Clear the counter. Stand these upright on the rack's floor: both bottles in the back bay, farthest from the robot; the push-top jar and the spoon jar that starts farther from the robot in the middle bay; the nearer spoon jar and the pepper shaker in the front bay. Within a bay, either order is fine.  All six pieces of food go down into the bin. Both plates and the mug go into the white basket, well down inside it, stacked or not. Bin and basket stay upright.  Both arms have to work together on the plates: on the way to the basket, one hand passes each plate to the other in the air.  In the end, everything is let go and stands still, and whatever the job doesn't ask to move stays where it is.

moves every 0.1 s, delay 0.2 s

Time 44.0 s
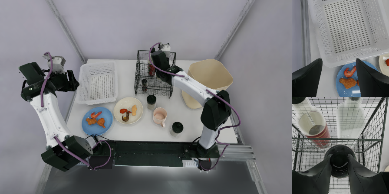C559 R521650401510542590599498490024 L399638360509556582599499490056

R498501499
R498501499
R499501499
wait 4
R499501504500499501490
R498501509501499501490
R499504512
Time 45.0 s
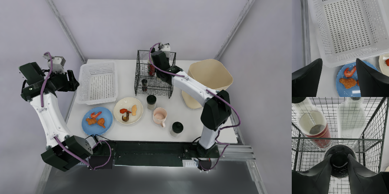C559 R520651401509542590600498491024 L399638360509556582599499490056

R500507514502500501490
R501512514503501502490
R500519513503502502490
R500527510500502501490
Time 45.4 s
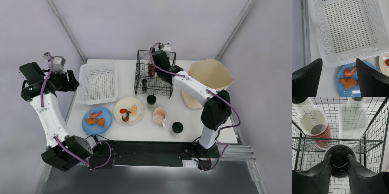C559 R520651402507543590600499493024 L399638360509556582599499490056

R498529508
R498530509498501501490
R498535509497501501490
R499541506494501499490
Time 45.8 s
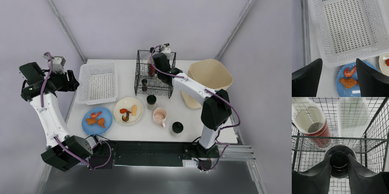C559 R521655403507542590600500492024 L399638360509556582599499490056

R501547504492502498490
R500546503491501497490
R500545502491501497490
R500545501491501496490
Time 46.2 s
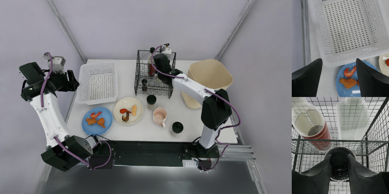C559 R521656404506540591600502492024 L399638360509556582599499490056

R500545501491501496490
R500545501491501496490
R500544500490501496490
R500543500490501496490
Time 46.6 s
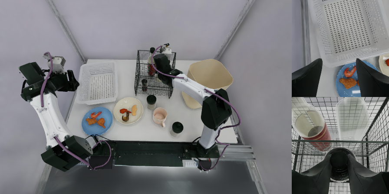C559 R521656404507539592600503492024 L399638360509556582599499490056

R500535498492500496490
R502509498497500498490
R500500500
hold
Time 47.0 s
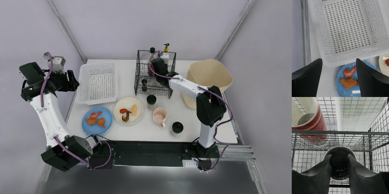C559 R521668405508546588600499491024 L399638360509556582599499490056

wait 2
R500500500500500500519
R500500500500500500519
R500500500500500500518
hold
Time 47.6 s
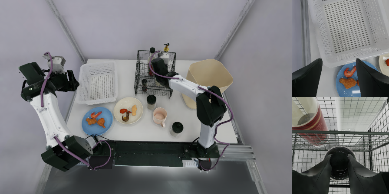C559 R521668405508546588600499491032 L399638360509556582599499490056

hold
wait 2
R502490491499501499500
R503482482
R501470474
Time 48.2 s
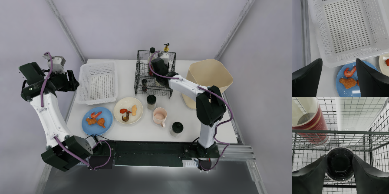C559 R521668405508547588600499491042 L399638360509556582599499490056

R502456470
R495445465503496501500
R491438465506492503500
R485451457508480504500
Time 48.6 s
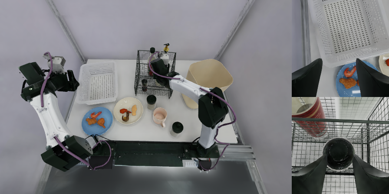C559 R521666399508551586600497492042 L399638360509556582599499490056

R480470447507469504500
R476493430505457502500
R469500423506449503500
R466499425508448504500
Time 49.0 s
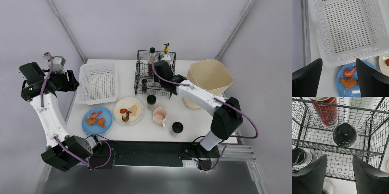C559 R518658385492549587600500509042 L399638360509556582599499490056

R466495429509449505500
R470497451509460505500
R476505469508471504500
R482503486507482503500
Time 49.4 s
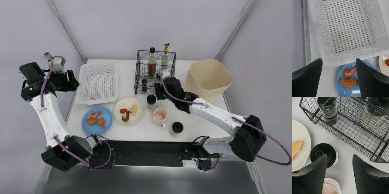C559 R513664361455550574586502551042 L399638360509556582599499490056

R486497494506489503500
R487486499507493504500
R489483501507495504500
R491486501506496503500
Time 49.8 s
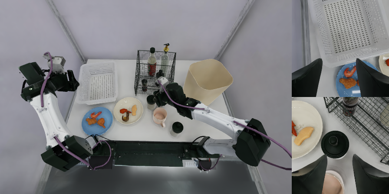C559 R511669356444550566577501564042 L399638360509556582599499490056

R492487501505496503500
R493489500504497503500
R496491500503498502500
R498493500
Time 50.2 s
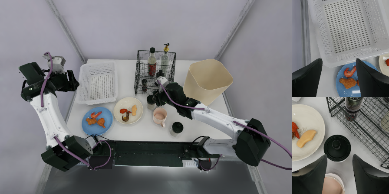C559 R509667356441547566575501566042 L399638360509556582599499490056

R500495500
R500496500
R500496500
R500497500
